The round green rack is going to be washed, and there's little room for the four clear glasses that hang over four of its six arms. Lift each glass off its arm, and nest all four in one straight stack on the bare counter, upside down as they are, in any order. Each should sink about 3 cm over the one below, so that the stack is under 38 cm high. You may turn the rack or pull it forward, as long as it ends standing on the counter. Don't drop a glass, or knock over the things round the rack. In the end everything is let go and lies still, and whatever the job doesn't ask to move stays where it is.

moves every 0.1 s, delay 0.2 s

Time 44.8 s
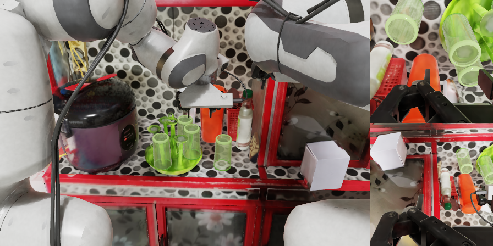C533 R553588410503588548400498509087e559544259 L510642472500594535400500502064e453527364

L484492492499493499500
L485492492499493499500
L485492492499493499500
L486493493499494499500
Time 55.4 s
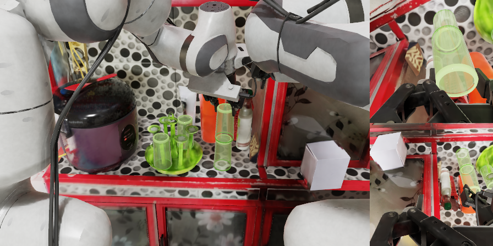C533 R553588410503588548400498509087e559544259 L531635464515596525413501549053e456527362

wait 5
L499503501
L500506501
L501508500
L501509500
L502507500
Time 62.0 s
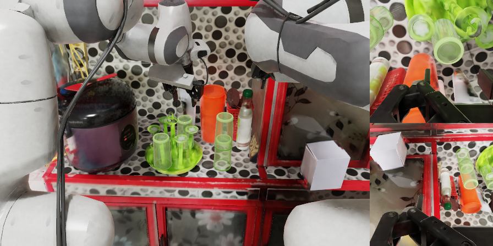C533 R553588410503588548400498509087e559544259 L500639487508597521412497547064e451532373

L503499500496502498500
L502499501497502498500
L502500501498502498500
hold
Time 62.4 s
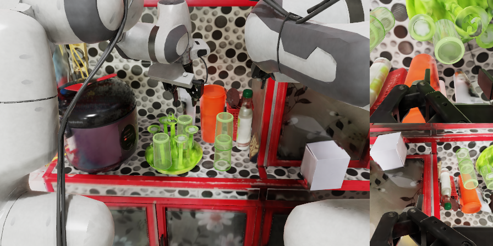C533 R553588410503588548400498509087e559544259 L500639487509598519412499548064e451532373

L502501499
L502500499
hold
hold
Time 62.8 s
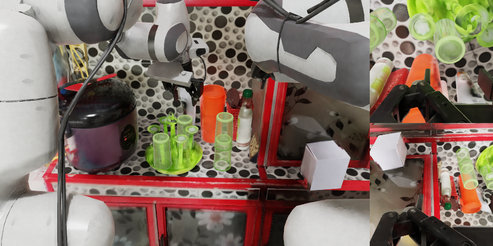C533 R553588410503588548400498509087e559544259 L500639488511598518413501549064e450533374

hold
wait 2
L498514500500504500500
L498529500500508500500
L498529500500508500500
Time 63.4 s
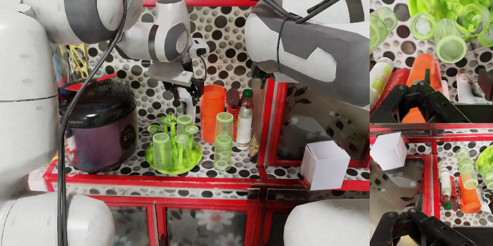C533 R553588410503588548400498509087e559544259 L501639488511598518413501549064e450533374

L499536501501505500500
L501539503502502499500
L502538503503501499500
L501536502503501500500
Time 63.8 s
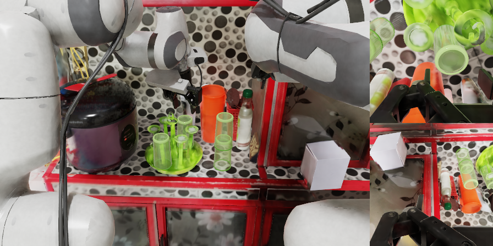C533 R553588410503588548400498509087e559544259 L500646487511598515416501555064e450535377

L500526502503501500500
L499517502504501501500
L498508502504501501500
L497503502504501501500
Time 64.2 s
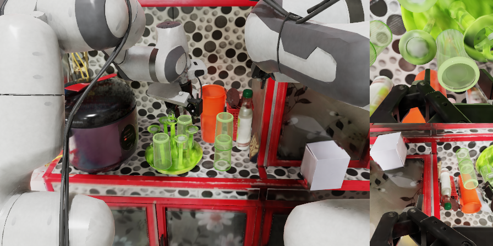C533 R553588410503588548400498509087e559544259 L501657487513598514416503555064e451539382

L497502502504501502500
L497502502504501502500
L497502502504501502500
L497502502504501502500
L497502500503500502500
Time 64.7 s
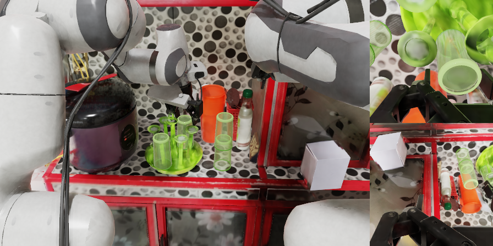C533 R553588410503588548400498509087e559544259 L501658488513598514417503555064e451539383

L497502499
L498500498501500501460
L500498498500499501460
L500497499500499500460
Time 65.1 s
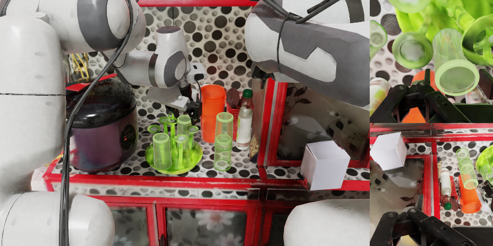C533 R553588410503588548400498509087e559544259 L500659488512598517417501556063e451539383

L500497499500499500460
L499497499500499500460
L499497499500499500460
L500497499
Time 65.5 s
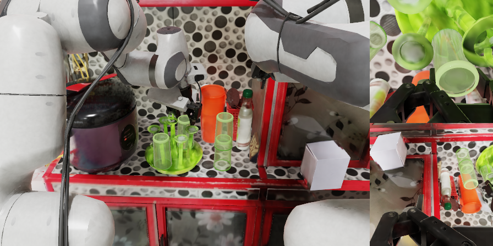C533 R553588410503588548400498509087e559544259 L500659488512598517417500556053e451539383

L500497500
L500497500
hold
L500483500
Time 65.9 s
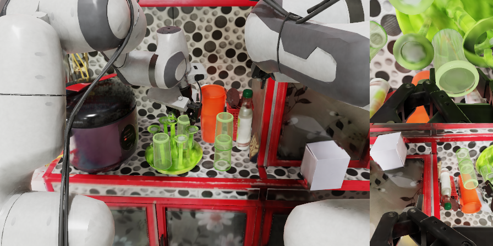C533 R553588410503588548400498509087e559544259 L500659488512598517417500556053e451539382

L500467500
L500453499
L500444497
L501440496
